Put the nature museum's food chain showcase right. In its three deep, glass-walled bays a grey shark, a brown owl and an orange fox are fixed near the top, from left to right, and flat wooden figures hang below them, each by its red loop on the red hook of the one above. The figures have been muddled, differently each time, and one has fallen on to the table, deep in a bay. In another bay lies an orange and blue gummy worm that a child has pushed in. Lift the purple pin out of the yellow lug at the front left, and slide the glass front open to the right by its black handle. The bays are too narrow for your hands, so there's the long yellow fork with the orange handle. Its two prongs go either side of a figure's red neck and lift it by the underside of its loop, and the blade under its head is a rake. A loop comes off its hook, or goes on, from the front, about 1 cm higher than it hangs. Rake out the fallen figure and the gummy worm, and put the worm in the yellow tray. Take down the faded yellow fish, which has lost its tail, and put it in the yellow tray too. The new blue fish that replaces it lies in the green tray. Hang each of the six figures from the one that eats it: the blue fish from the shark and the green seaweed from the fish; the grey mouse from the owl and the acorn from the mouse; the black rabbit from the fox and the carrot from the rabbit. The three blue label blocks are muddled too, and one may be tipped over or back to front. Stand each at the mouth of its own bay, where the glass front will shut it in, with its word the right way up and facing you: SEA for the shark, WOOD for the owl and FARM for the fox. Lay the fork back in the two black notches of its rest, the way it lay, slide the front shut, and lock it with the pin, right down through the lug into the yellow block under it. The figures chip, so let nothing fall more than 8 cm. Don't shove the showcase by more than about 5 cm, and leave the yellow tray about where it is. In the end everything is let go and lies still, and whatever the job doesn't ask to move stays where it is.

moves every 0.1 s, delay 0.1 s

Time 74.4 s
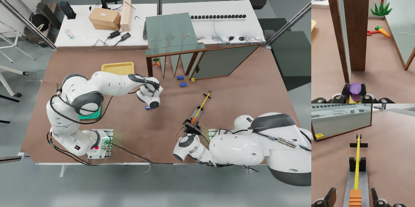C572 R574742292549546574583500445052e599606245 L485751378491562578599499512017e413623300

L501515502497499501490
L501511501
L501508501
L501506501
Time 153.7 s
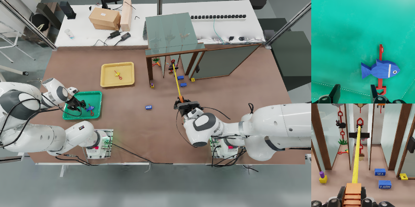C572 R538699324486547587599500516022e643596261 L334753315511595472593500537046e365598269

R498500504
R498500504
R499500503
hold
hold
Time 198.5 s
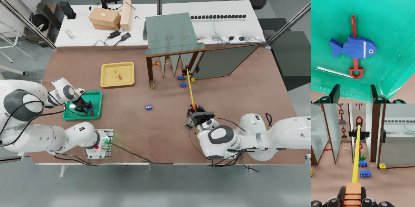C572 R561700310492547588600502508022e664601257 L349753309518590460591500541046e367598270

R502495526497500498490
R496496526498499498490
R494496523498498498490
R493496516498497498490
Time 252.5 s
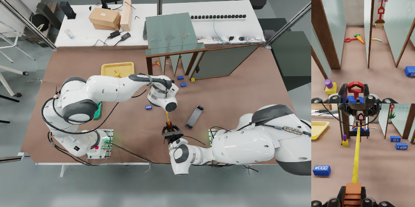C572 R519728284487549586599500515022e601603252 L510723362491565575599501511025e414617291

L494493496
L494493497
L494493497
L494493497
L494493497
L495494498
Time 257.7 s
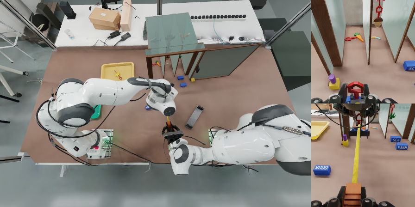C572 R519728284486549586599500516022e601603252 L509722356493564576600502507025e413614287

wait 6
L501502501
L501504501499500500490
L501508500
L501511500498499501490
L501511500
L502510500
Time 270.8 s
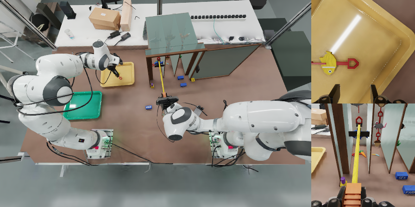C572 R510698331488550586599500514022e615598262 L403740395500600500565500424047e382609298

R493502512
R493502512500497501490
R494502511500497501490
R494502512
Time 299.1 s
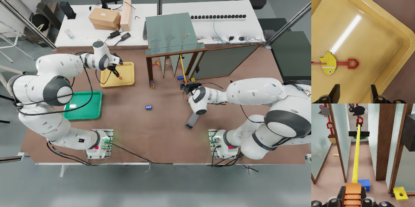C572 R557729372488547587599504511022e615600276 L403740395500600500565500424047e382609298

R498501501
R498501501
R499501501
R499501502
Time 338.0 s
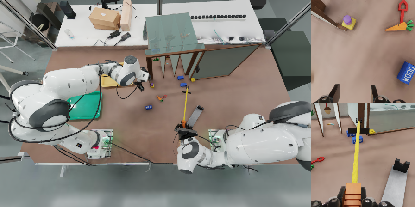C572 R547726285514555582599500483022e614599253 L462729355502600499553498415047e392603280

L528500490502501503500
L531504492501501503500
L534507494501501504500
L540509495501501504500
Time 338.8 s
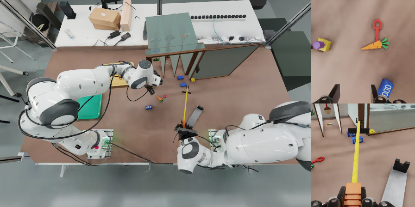C572 R547726285514555582599500483022e614599253 L483730348502600499549498413047e400607284

L533510502501500503500
L535512504501501503500
L537514505502501503500
L542516507502501503500
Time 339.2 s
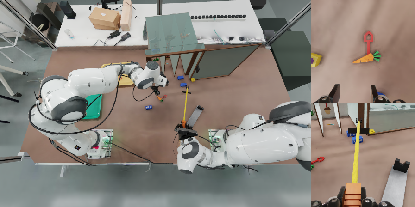C572 R547726285514555582599501483022e614599253 L494733348503600499547498412047e405611289

L533513505502500503500
L535516506502501503500
L536518508502501504500
L541520510502501504500
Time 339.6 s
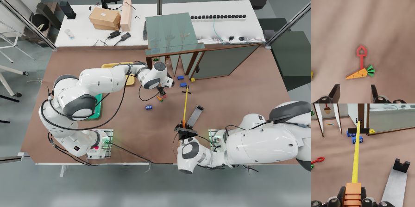C572 R547726285514555582599501483022e614599253 L504737349503600498545497411047e412618294

L537527509502500503500
L530532509502500503500
L520534508502500503500
L511524508503499503500
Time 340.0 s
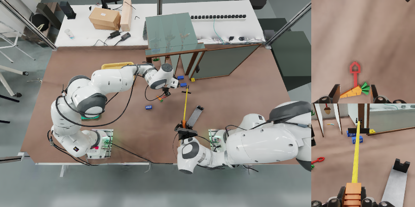C572 R547726285514555582599501483022e614599253 L514743350503600497544496410047e418626298

L506520508504499503500
L503516507504499503500
L502515506505499503500
L503515505505499502500
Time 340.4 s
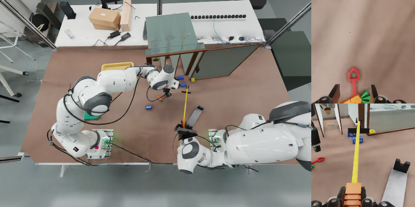C572 R547726285513555583599501484022e614599253 L516750350502600496544495410047e421631301

L503514505505499502500
L503514505505499502500
L502514505505499502500
L503514505505499502500
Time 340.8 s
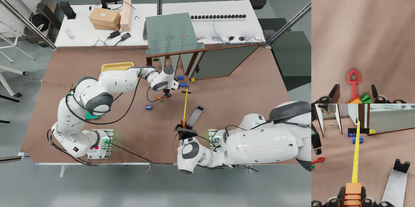C572 R547726285513555583599501484022e614599253 L516753350502600496544496410047e422632301

L503512505504499502500
L503509505504499502500
L503506505505499502500
L503504505505499502500
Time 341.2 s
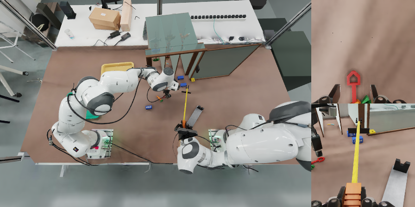C572 R547726285513555583599501484022e614599253 L516755350501600496544496410047e423633302

L502503505505499502500
L502503503504499501500
L502503502
L500502502
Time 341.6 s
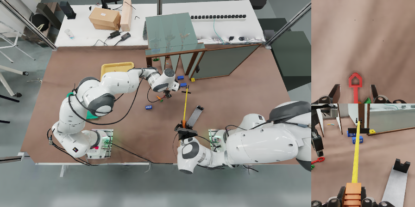C572 R547726285513555583599501484022e614599253 L517756351500600500545500410047e424634301

hold
hold
hold
hold
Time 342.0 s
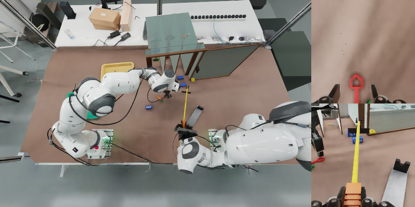C572 R547726285513555583599501484022e614599253 L516756352500600501545500411047e424634301

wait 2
L500502499
L500504499
L501511499
L501516499
L501515500
L501515500499499500500
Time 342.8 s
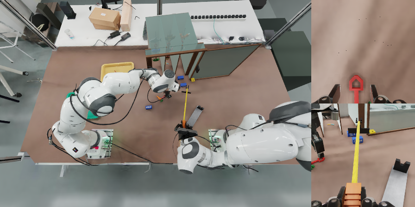C572 R547726285513555583599501484022e614599253 L516759352500600500545500411047e424635301

L501512501
L501511501
L501510502
L501510501
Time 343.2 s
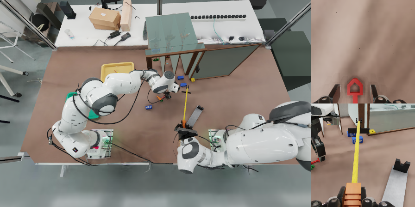C572 R547726285513555583599501484022e614599253 L516762351500600500545500411047e425637302

L501510501
L501508501
L501505501
L501502501
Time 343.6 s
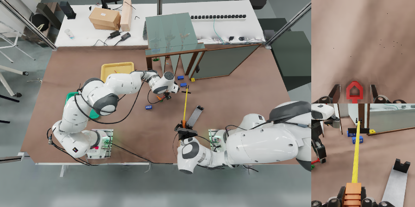C572 R547726285513555583599501484022e614599253 L516765351500600499545499411047e426639303

hold
hold
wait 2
L500501500500500501460
L500501500500500501460
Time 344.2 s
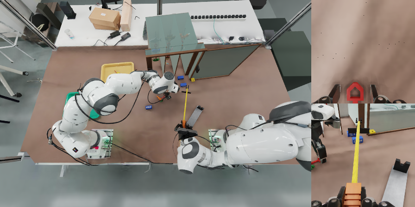C572 R547726285513555583599501484022e614599253 L517765352500600500546499411046e426639303

L500501499500500501460
L500501499500500501471
L498501499500500501475
L498501500500500500475
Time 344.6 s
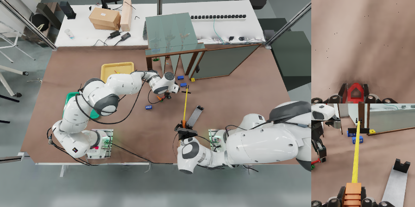C572 R547726285513555583599501484022e614599253 L517765352500600500545500411025e426639303

L498501500500500500475
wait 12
L498497500
L498494500
L498485500
L498475500
L498461499
L499448498
L500446484
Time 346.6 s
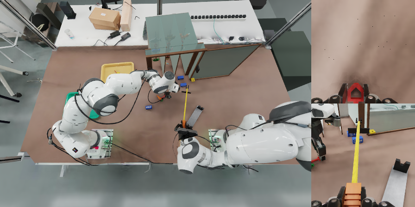C572 R547726285513555583599501484022e614599253 L517762353500600501546501411025e426638302

L502449470
L502463454
L501476444497500499490
L500484444497501499490
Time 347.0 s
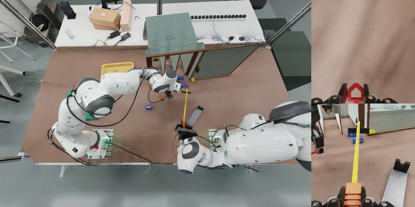C572 R547726285513555583599501484022e614599253 L518751346500600502545502411025e423630298

L491485456497504493490
L484482469496506488490
L470478485494509482490
L458474497493513479490
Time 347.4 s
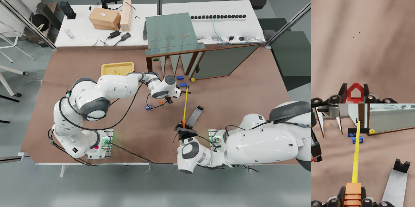C572 R547726285513555583599501484022e614599253 L518751336505600500542498409025e420625295

L451471506493514477490
L448471509494514476490
L450472507495514476490
L453473506496515476490
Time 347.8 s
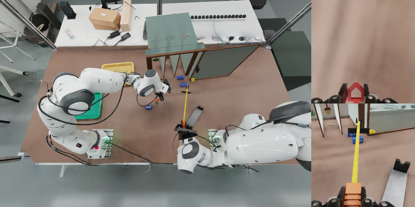C572 R547726285513555583599501484022e614599253 L504745340530595488524481405025e402617299

L456474506497515477490
L459474507497514477490
L461475509498514476490
L463476508497514476490
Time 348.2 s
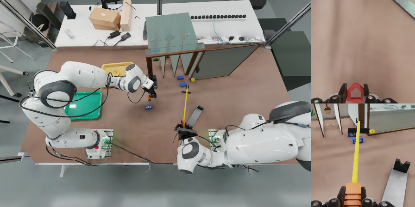C572 R547726285513555583599501484022e614599253 L489740344548585479504474404025e383614303

L465477507495515475490
L469477508494515474490
L472475510493514472490
L474473511493514471490
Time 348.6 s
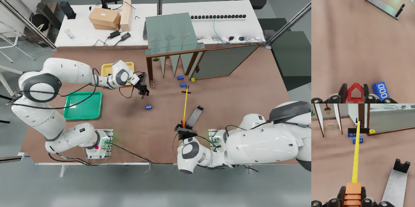C572 R547726285513555583599501484022e614599253 L474737347559574467484471406025e366616307

L476470514493513470490
L477468516494513470490
L476468518494514470490
L474470519495514470490
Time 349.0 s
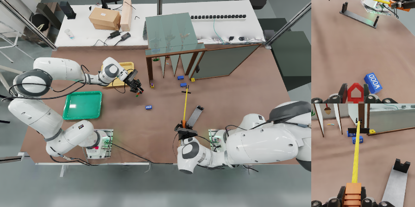C572 R547726285513555583599501484022e614599253 L464733350568558455466470411025e352623311

L471472520495514471490
L470474521495514471490
L469474522496514471490
L469474523496514471490
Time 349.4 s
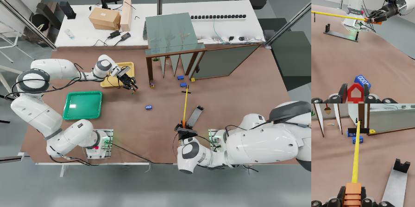C572 R547726285513555583599501484022e614599253 L452728353572537441446475419025e341635316

L468473523496514471490
L467473524496514471490
L466474524496514471490
L466476525496513471490
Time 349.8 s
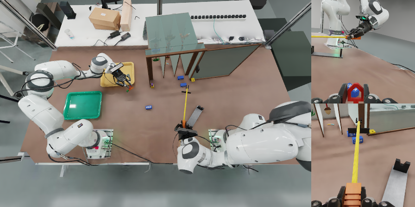C572 R547726285513555583599501484022e614599253 L440722357568516429430485430025e336650321

L480482521498509478490
L494488517500505485490
L504490511501502490490
L506489507503502493490
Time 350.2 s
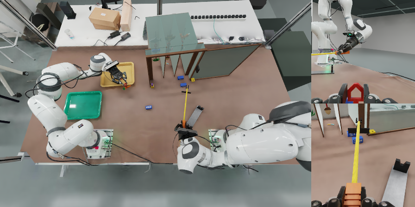C572 R547726285513555583599501484022e614599253 L432720361564501423423494436025e335663325

L504487505504502494490
L502487505504501495490
R498499500500499500490 L502488504503500496490
R495499500500498500490 L502492502
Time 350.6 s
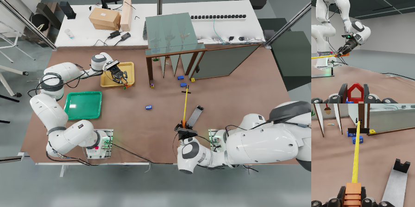C572 R547726285513555583599501484022e614599253 L433719363562500422422499438025e337665326

R487497500500494500490 L501495500
R480496501501491499490 L500497499
R470493502501486499490 L500498499
R463492501501483498490 L500498499
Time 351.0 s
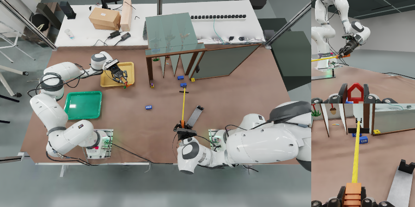C572 R544726285508554583599502489022e614599253 L433718363562500422422501438025e337665326

R456490501500480498490 L500498499
R452489502500479497490 L500498499
R461491503500484497490 L500498499
R460490504501483497490 L500498499
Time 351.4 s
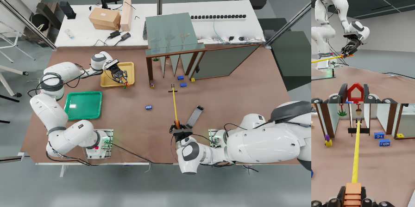C572 R532723285492554584600502509022e615598253 L433718363562500422422501438025e337665326

R455490503501481498490
R461492503500484498490
R458491503500484498490
R454490503501482498490
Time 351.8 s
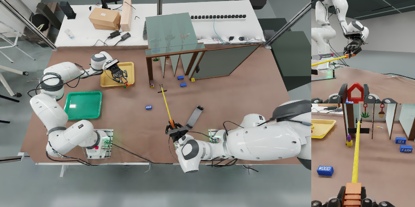C572 R521721286476553581596502528022e616598254 L433717363563499422422501437025e337665326

R459491503501485498490
R458492503501485498490
R459492503501485498490
R459493503501485498490
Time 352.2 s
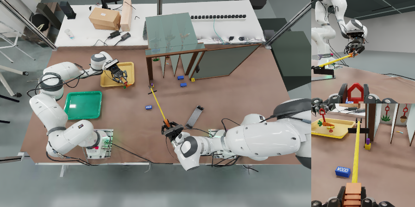C572 R511719286464553577591501542022e616598255 L433717362563499422422500437025e337664326

R469496503501489498490
R472497503500491498490 L501501501
R473498502500491498490 L501501501
R473498502500492498490 L501501501
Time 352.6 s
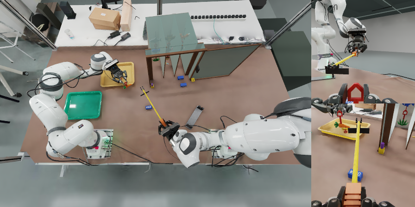C572 R504717286455553572585501552022e615598256 L433717362563499422422500437025e337664326

R474498503501493498490 L501501501
R476499503501494499490 L501501501
R477501503500494499490 L501501501
R478502503500495499490
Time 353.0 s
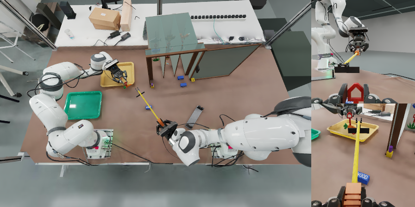C572 R500715286450552569581500558022e615598257 L433717362563499422422500437025e337664326

R478503504500495498490
R479503504500496498490
R481504503500497498490
R483505503
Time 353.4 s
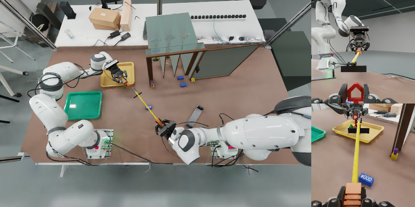C572 R498714286447552567578500562022e615598257 L433717363563499422422500437025e337664326

R485506503
R486506503
R486506503
R487507503
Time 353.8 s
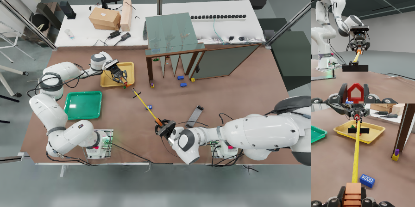C572 R496714286447552567578500563022e614598258 L433717363563499422422500437025e337664326

R490507502
R494507501
R497504499
hold
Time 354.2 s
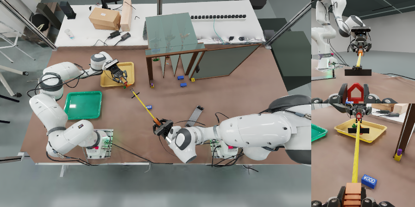C572 R494716287447553566578499563022e612599259 L433717363563499422422500437025e337664326

R502497499
R502496499
R503496499
R503496499
R503496499
R503496499
R503496499
R503496499
R503496499
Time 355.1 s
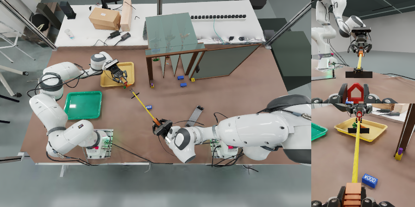C572 R493716287447553566578499563022e611600259 L433717363563499422422500437025e337664326

R503497499
R503498499
R504500500
R504501500
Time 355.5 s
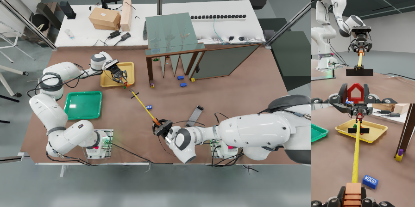C572 R493715286447553566578499563022e611599259 L433717363563499422422500437025e337664326

R503501501
hold
hold
hold
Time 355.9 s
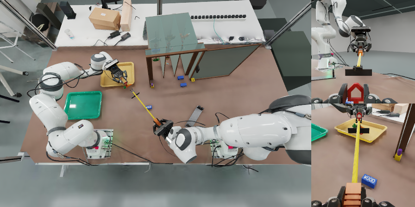C572 R494716286447553566578499563022e612599258 L433717363563499422422500437025e337664326

hold
L502498500
L504496500
L508490496
L511485493499499499490
L514480487
L514477482
L513475477
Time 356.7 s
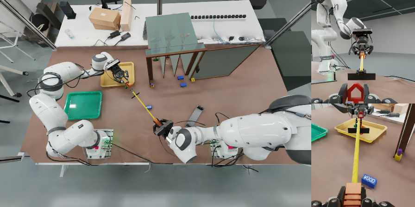C572 R494716286447553566578499563022e612599258 L437715361563498422422501437025e337663326

L512474474
L509478475
L507483478
L504487482
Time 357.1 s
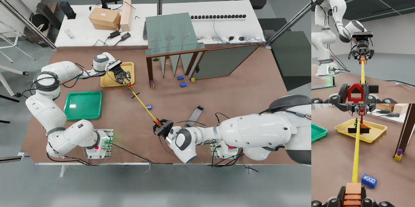C572 R494716286447553566578499563022e612599258 L443710354563498422422501437025e336658324

L503490486
L503491488
L503492490
L502491491
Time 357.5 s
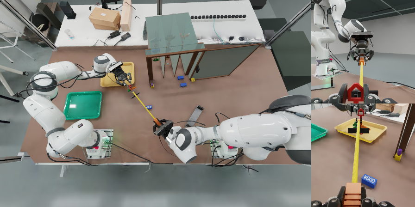C572 R494716286447553566578499563022e612599258 L445709351563498422422500437025e335655323

L499493492
L495495493501500500490
L494495495
L494494497
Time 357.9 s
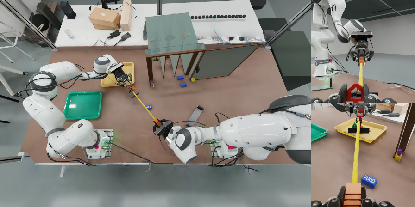C572 R494716287447553566578499563022e612599258 L445710349562497422422500438025e335655323

L495494498
L495494498
L496494498
L497495498
